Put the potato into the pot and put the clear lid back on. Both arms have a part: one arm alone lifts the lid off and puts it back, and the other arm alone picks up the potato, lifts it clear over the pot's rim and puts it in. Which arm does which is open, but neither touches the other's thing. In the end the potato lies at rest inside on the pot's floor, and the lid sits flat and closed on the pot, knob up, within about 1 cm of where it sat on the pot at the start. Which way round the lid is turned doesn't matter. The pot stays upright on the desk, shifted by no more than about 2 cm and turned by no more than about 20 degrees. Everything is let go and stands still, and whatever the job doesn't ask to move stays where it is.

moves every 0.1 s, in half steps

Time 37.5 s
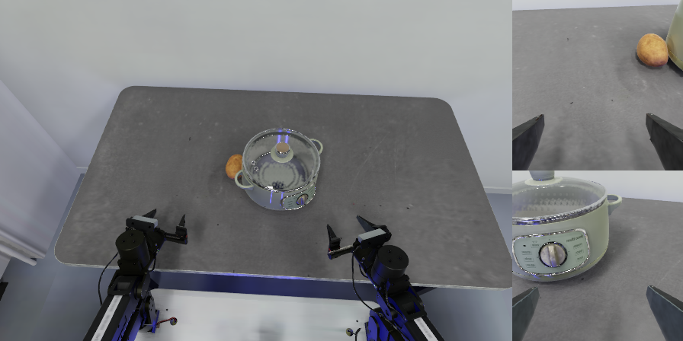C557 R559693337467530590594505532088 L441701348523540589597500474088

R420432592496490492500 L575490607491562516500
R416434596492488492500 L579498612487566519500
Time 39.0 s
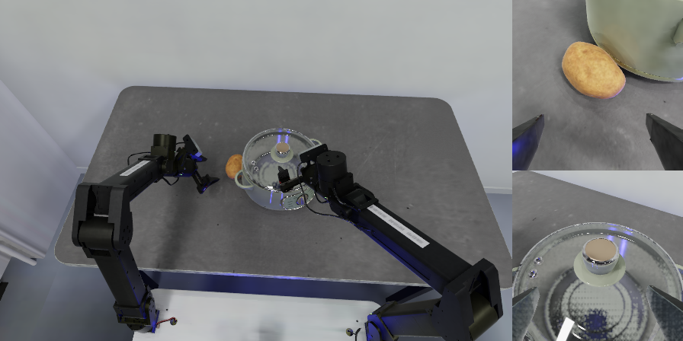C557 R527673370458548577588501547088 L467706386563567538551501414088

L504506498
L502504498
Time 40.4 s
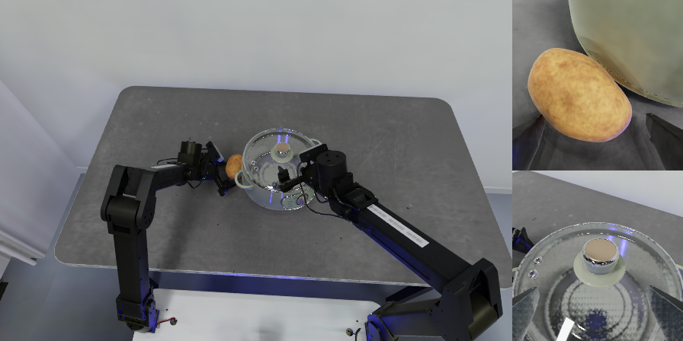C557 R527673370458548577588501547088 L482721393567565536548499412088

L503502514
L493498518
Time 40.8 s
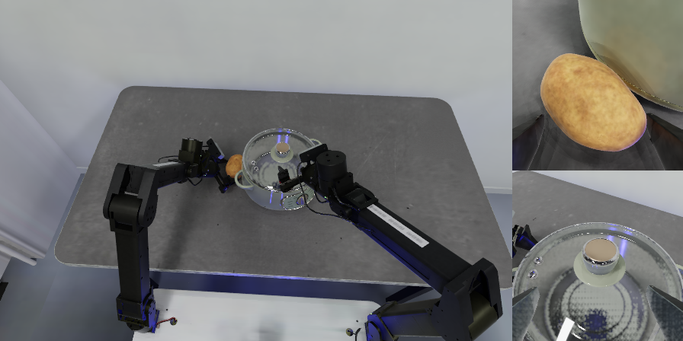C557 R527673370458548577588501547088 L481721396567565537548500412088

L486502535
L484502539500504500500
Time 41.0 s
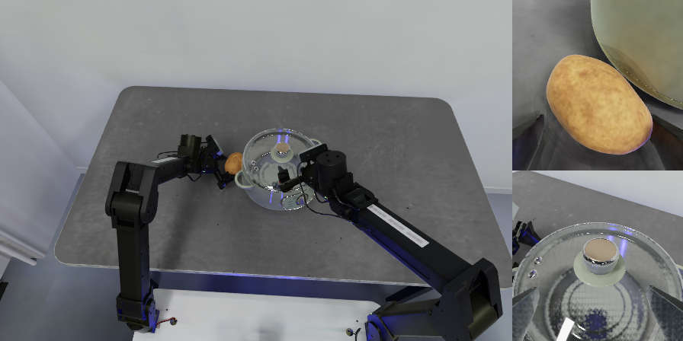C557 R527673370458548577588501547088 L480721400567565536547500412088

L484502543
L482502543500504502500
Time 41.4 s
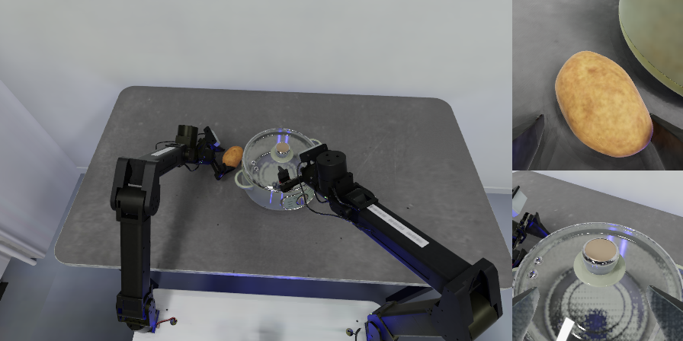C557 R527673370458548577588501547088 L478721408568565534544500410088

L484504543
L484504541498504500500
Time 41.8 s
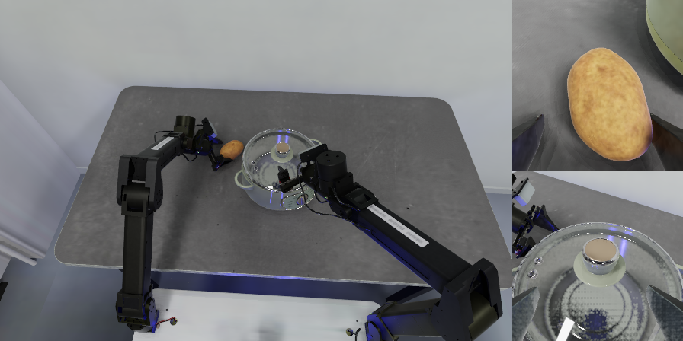C557 R527673370458548577588501547088 L475721417569565532542500409088

L484506535498504502500
L489506519
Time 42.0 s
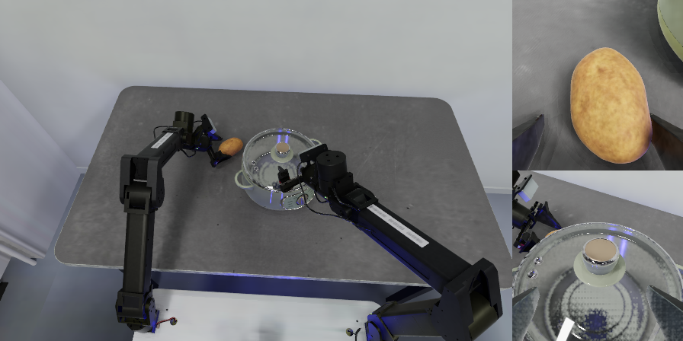C557 R527673370458548577588501547088 L474721420569565531541500409088

L494506504
L498504500
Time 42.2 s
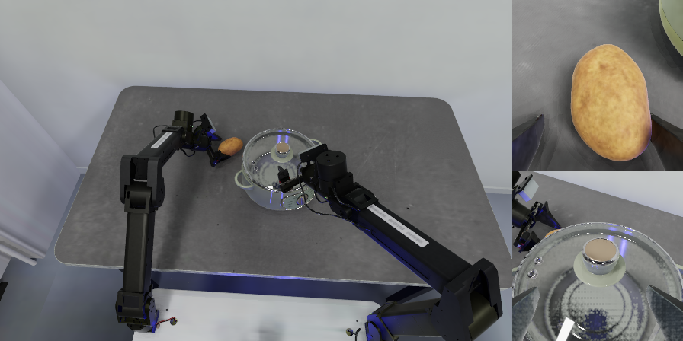C557 R527673370458548577588501547088 L474721420569565530540500409088

hold
L498504502
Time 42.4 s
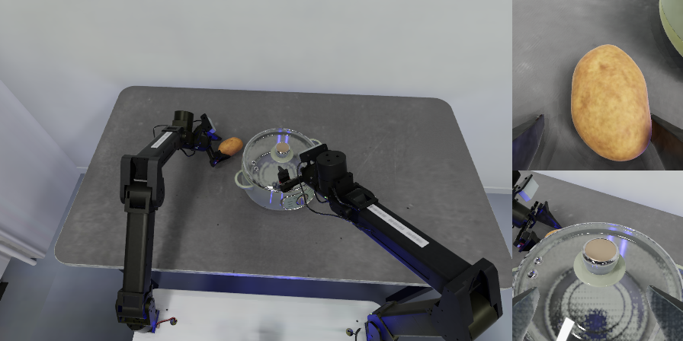C557 R527673370458548577588501547088 L474721420569565530540500408088

L498504502
hold
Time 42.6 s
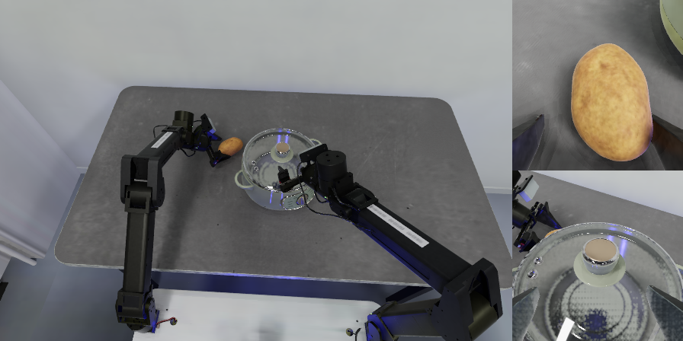C557 R527673370458548577588501547088 L474722420569565530540500408088

hold
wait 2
R495508514500500500486 L506500500500498502500
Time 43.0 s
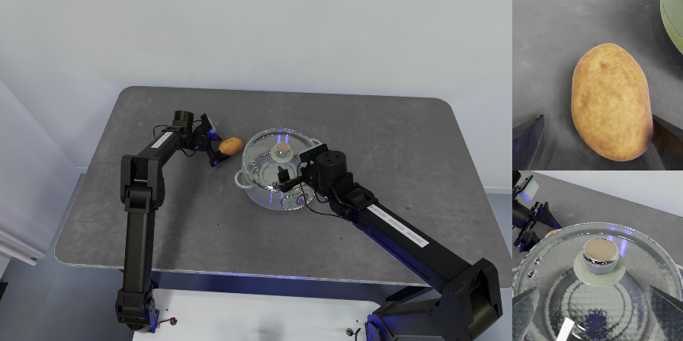C557 R527673371458548577588501547085 L474722420569565530540499408088

R487516531500500500486 L514500499498496504500
R478526551502498500492 L520500501496494508500
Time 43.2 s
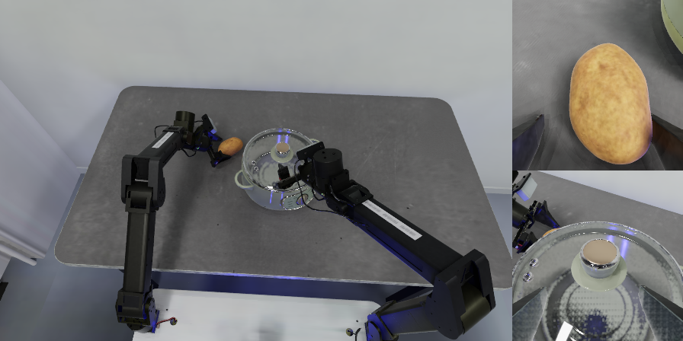C557 R526675373458549577588501547075 L475722420569566530541499409088

R475526563 L524496501496494510500
R473526559 L524494501496494510500
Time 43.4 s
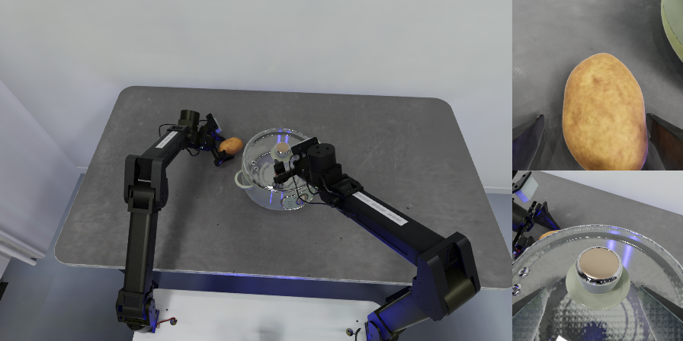C557 R524678379458549577588501548074 L477722420567568530542500409088

R474522553 L520498501496492510500
R478518543 L516498501496492508500
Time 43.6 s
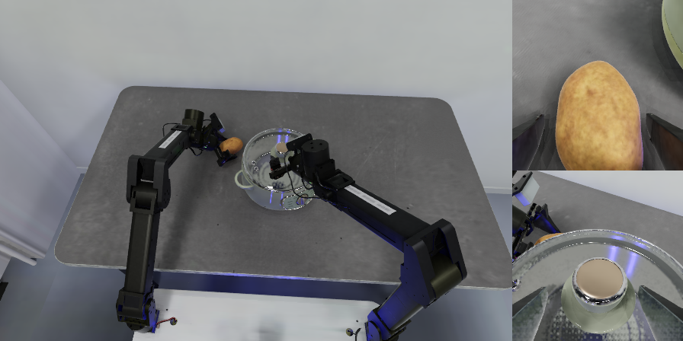C557 R521682385458548577588501548074 L480722420564571530543500410088

R484516535 L512498501496494506500
R491508518500500500460 L506496502498496504460
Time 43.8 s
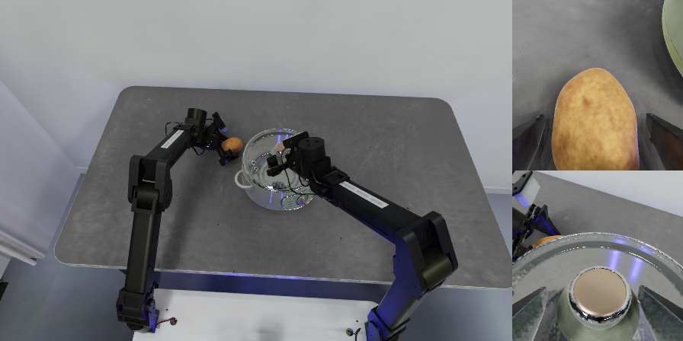C557 R520683388458548577588501548067 L481721420563572531544500410081

R496502506500500500460 L500500502498496504460
R498498502500500500460 L500504500498498502460
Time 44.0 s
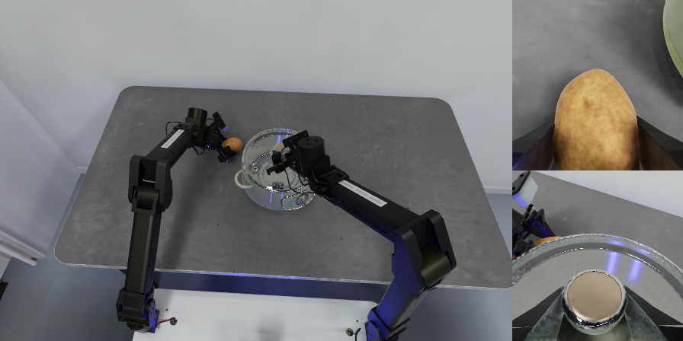C557 R520683388458548577588501547044 L481721420562572531545500411058

R496500500500500500460 L500502500500498502460
R496500498500500500460 L500502500500498502460
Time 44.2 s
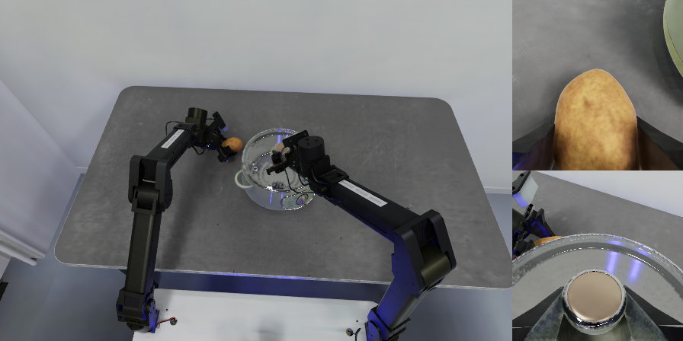C557 R520683388458548577588501547045 L481721420562572531545499411057

R496500500500500500460 L500502500500498502460
L500502500500498502460
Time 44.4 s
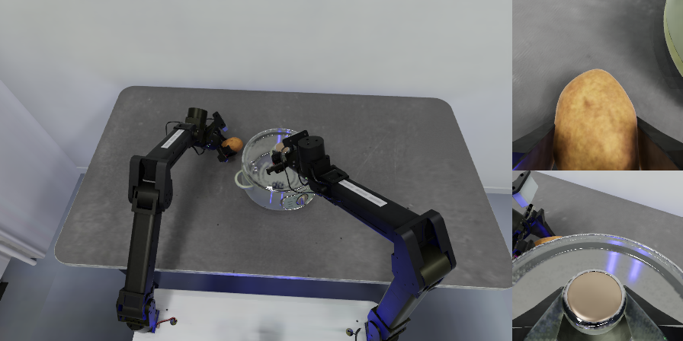C557 R520683388458548577588501547045 L481721420562572531545499411056

hold
hold
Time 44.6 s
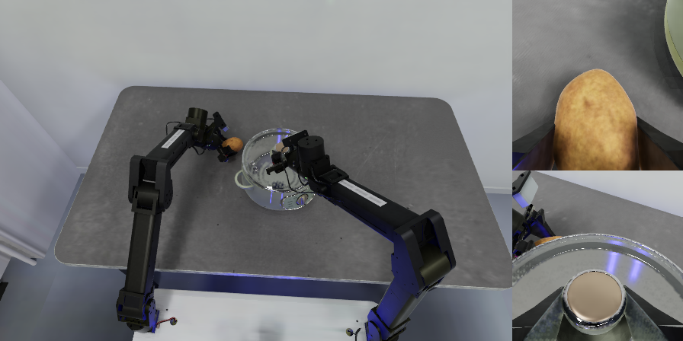C557 R520683388458548577588501547045 L481721420561572531546500411056

hold
hold
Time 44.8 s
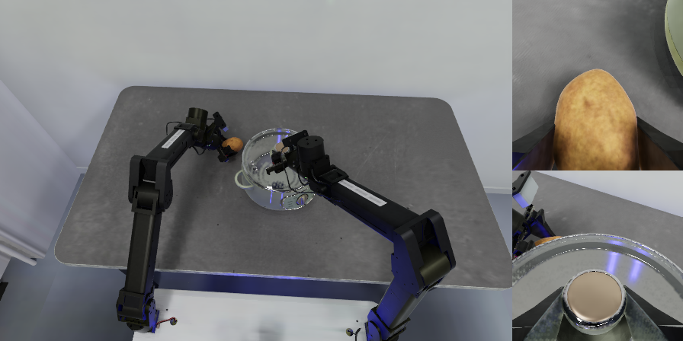C557 R520683388458548577588501547045 L481721420561573531546500411056

hold
R498492500502500502490
R498484502506500504490
R496474504508500504490
R496462506510500506490
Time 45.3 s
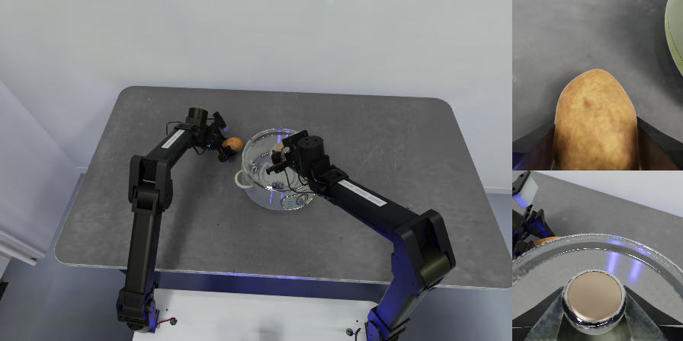C557 R520683388459548577588501547045 L481721420561573531546500411056

R496448506508500506490 L500486500504500500490
R496434506508498504490 L500470500506500498490
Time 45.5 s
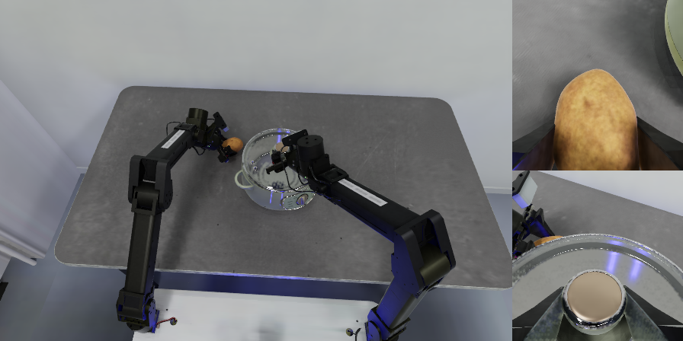C557 R520683388459550576588501547045 L481721420560573532546501411056

R496422506508498506490 L500446502510500496490
R498412504510498506490 L502420504514500493490
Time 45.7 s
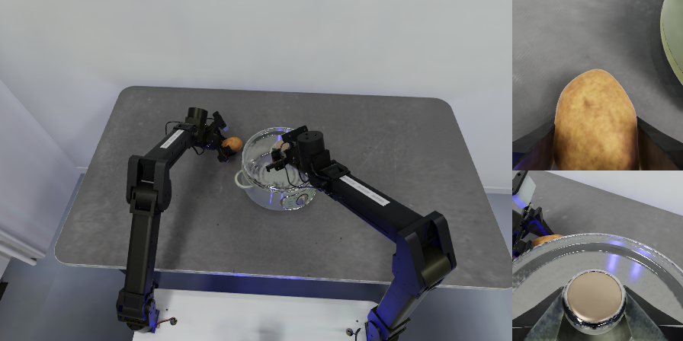C557 R520679388459552575588501547045 L481718419560573533546502411056

R498412502510500506490 L502396508518498493490
R500416502510500506490 L502386510516496493490
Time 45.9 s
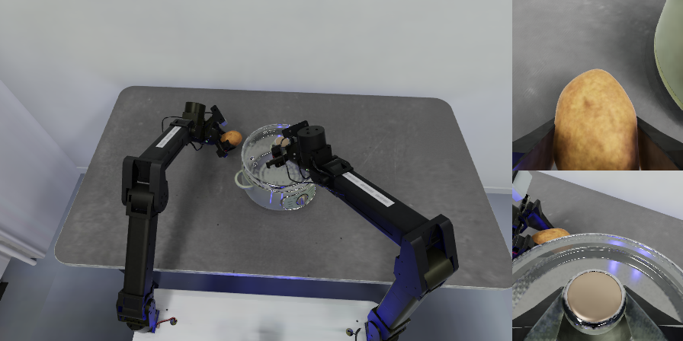C557 R519676388459552575588501547045 L480711420560571536547505412056

R526428501512504505490 L504382506514496493490
R552436500512506505490 L506380502510496496490
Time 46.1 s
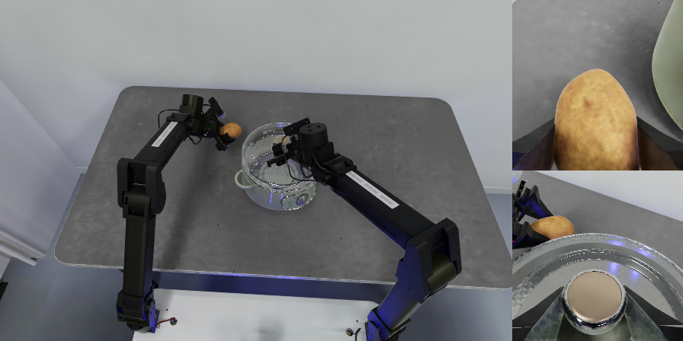C557 R521672387459552575588502547045 L480699421560569541549509413056

R592446500512516505490 L522384489508496498490
R614456499512524503490 L533392474504494498490
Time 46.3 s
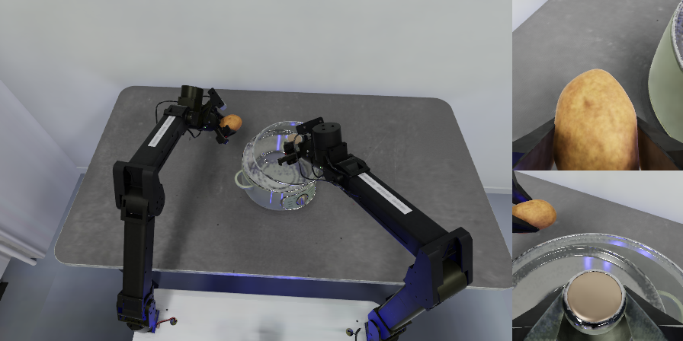C557 R528671386461552576590502544045 L481691420559568543551510415056

R626462494510530504490 L556416455498494500490
R630460494512532503490 L569436443494494500490
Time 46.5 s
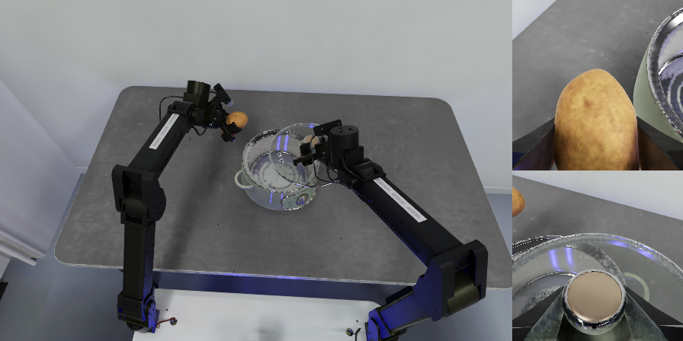C557 R543671384471553580594501533045 L488683415557570544553510416056

R634460494512532503490 L577460436492496500490
R632460494512532503490 L577478434490496502490
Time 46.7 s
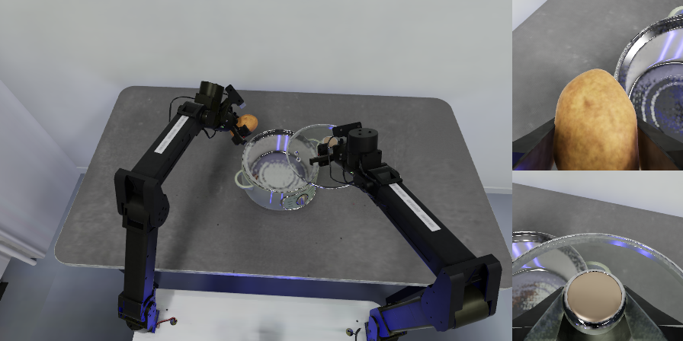C557 R553670383478553582597501526045 L494680410556571543553509416056

R616462495512528503490 L575490436488494503490
R600464495514524503490 L575492436488494503490
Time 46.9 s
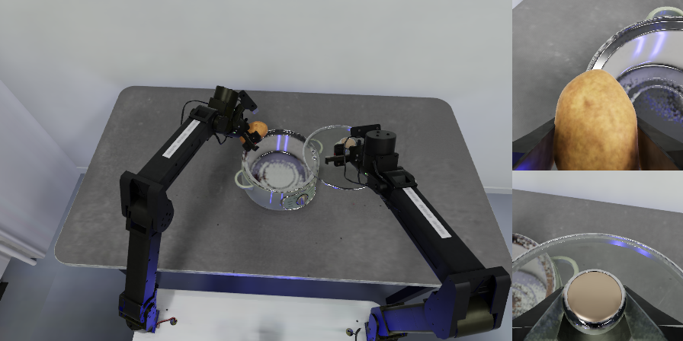C557 R567670382488554584599500514045 L504681402553575540554506416056

R572464499514518501490 L571490439490496500490
R550462502514512501490 L567488441490496500490
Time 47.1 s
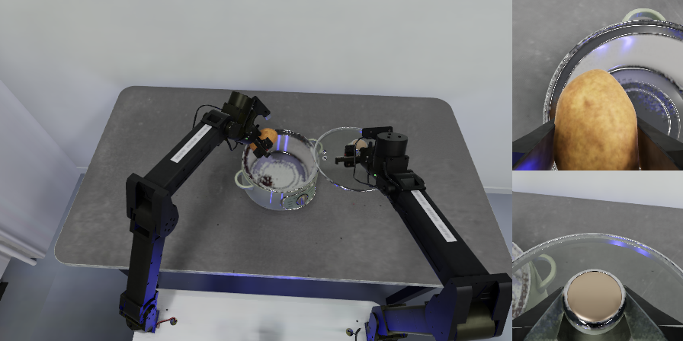C557 R574671381493554584600500508045 L511682396551578537555504417056

R524458505514506501490 L556486453492496500490
R510460506514502501490 L548484462494496500490
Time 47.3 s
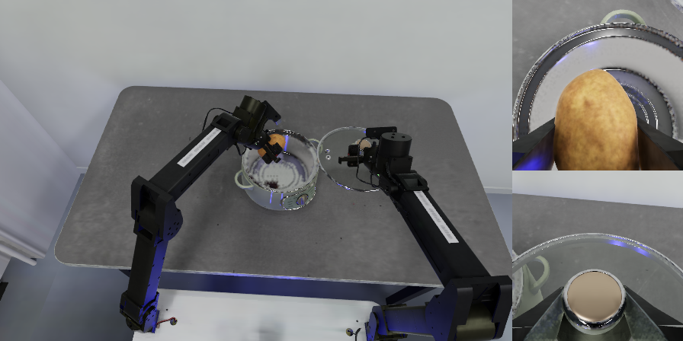C557 R575671381494554584600500507045 L516681391550579535556502417056

R502462506514500501490 L535488476
R502460508516500501490 L525494483496496498490
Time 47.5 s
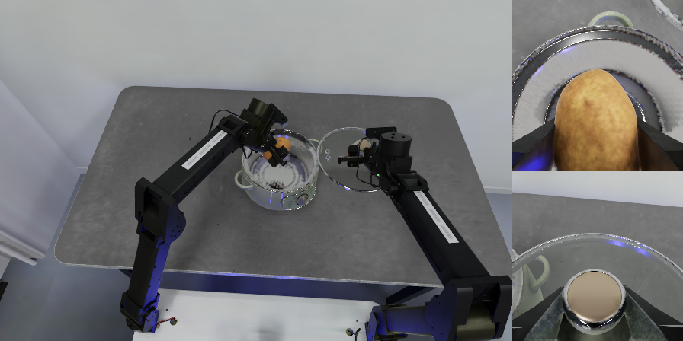C557 R575671381494554584600500507045 L519682388548580535557501418056

R502460508516500501490 L514490493
R502460508516500501490 L506488500
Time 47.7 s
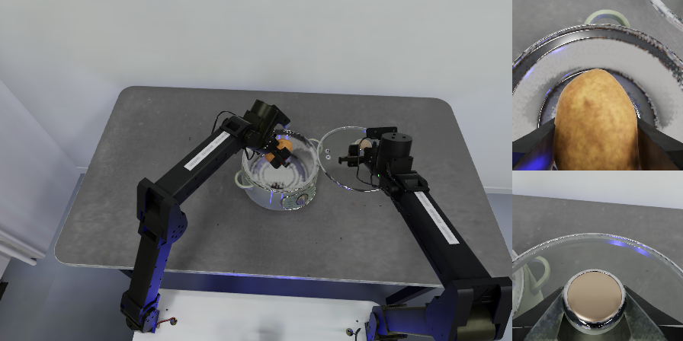C557 R575669381494552585600500507045 L520682387548581534558501418056

R502466508512500501490 L504486504
R502480506508500502490 L504486506
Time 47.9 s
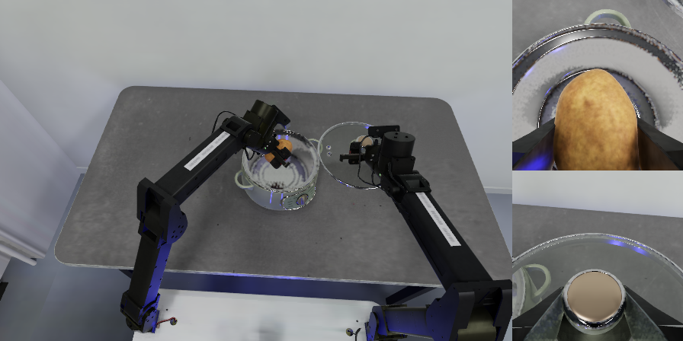C557 R575667382494550587600501507045 L520682387548581534558501418056

R502490502 L504486506
R500492502 L504486504
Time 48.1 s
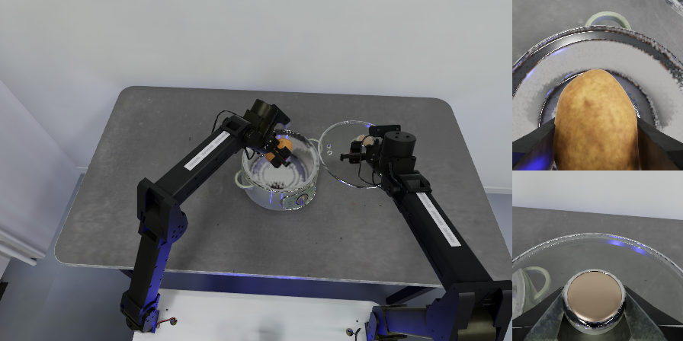C557 R576666382494549587600501507045 L520682388548581535558501418056

R500496502 L502490502
L502492502
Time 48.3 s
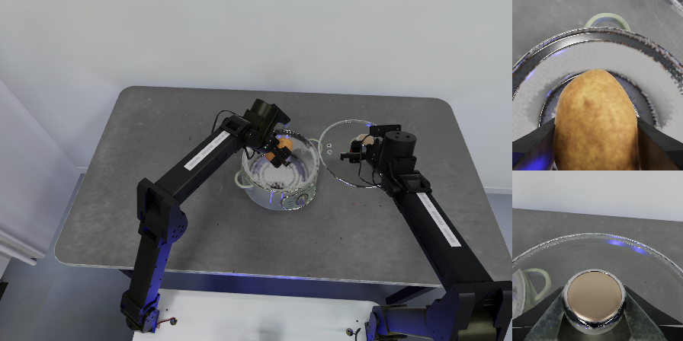C557 R576666382494548587600501507045 L520681388548581534558500418056

L502494502
L502494502
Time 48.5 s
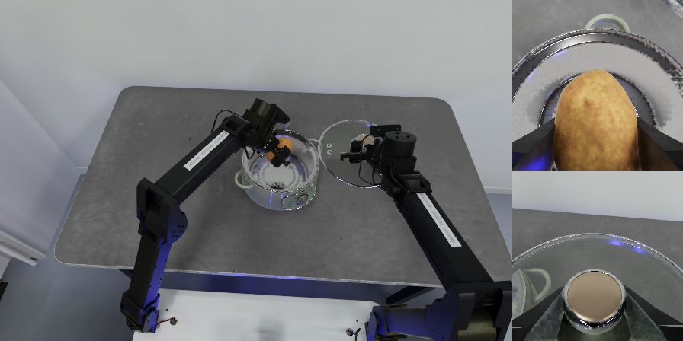C557 R576666382494548587600501507045 L520681388549580535558500418056

L502496502
hold
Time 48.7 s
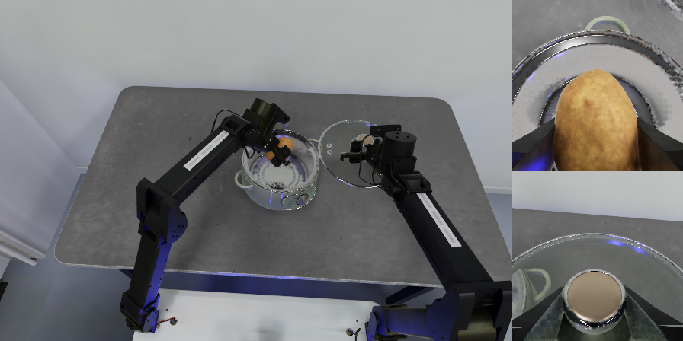C557 R576666382494548587600501507045 L521681388549580535557500418056

hold
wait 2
L508522504
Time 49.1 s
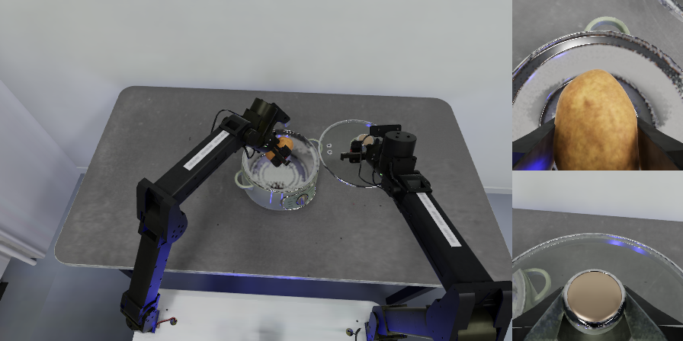C557 R576666382494548587600501507045 L521681388549580535558500418056

L516546509
L527582515
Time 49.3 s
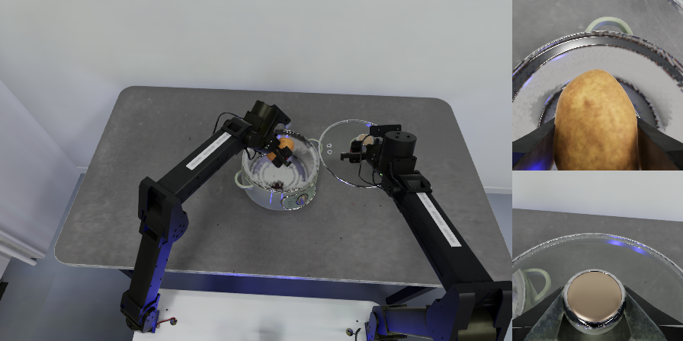C557 R576666382494548587600501507045 L522685390550579535558500418056

L537608516
L537610516
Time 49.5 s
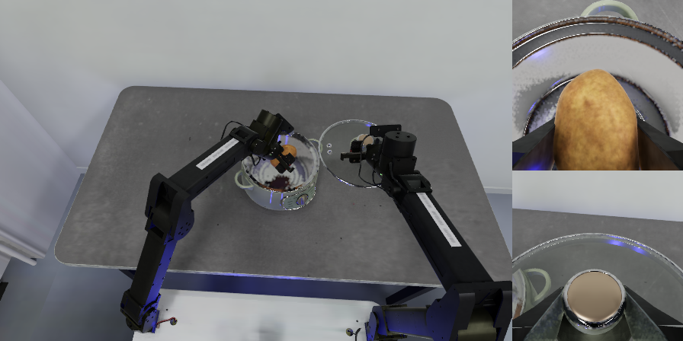C557 R576666382494548587600501507045 L526696391550580534557499418056

L533600519
L521572515
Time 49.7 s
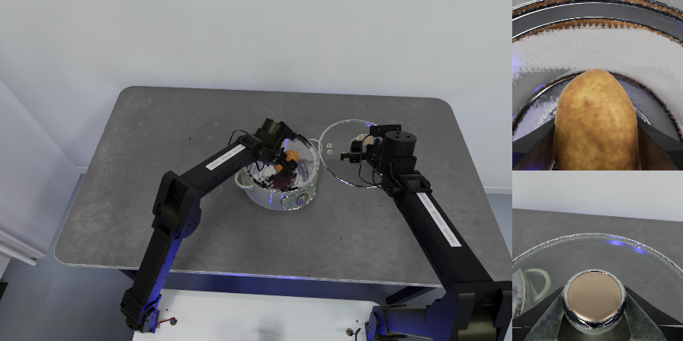C557 R576666382494548587600501507045 L528703392550580534557499418056

L512554509
L506528506
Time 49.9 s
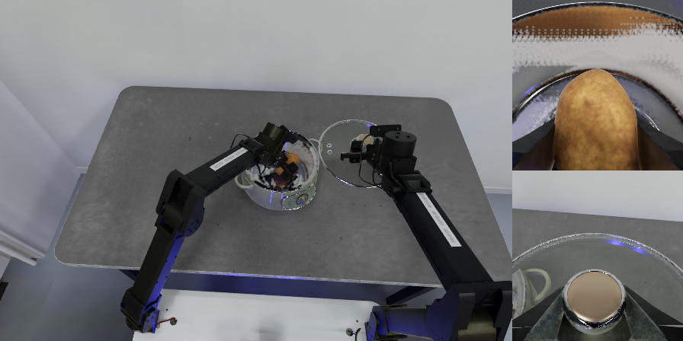C557 R576666382494548587600501507045 L529708393550579535557500418056

L502514502
L500508498
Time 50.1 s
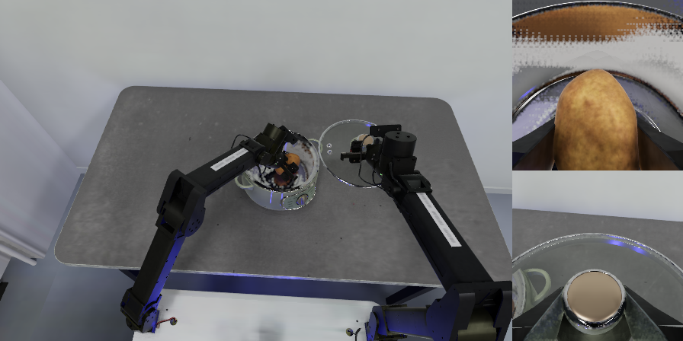C557 R576666382494548587600501507045 L529709394550579535557500418056

L500508498
L500508498
L500508498
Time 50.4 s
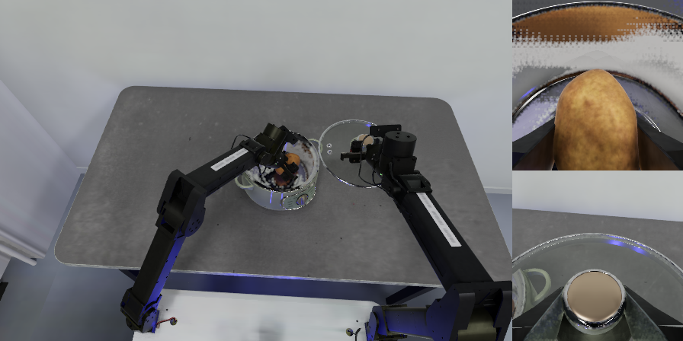C557 R576666382494548587600501507045 L530709394550579535557500418056

L500508498
L500506498
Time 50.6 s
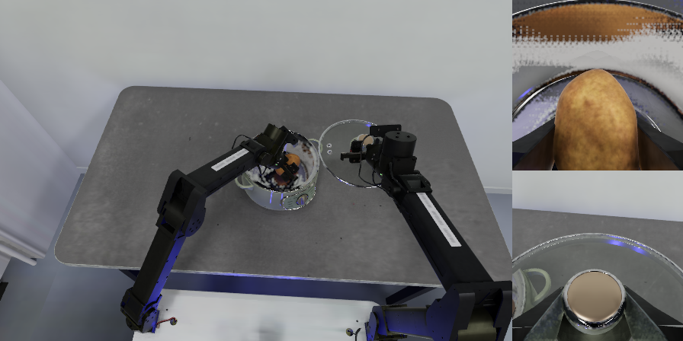C557 R576666382494548587600501507045 L530709393550580535557500418056

L500504498
L498504498
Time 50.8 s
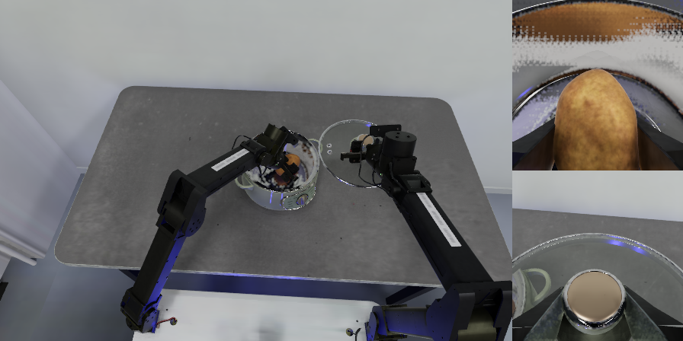C557 R576666382494548587600501507045 L530709393549580535557500418056

hold
hold
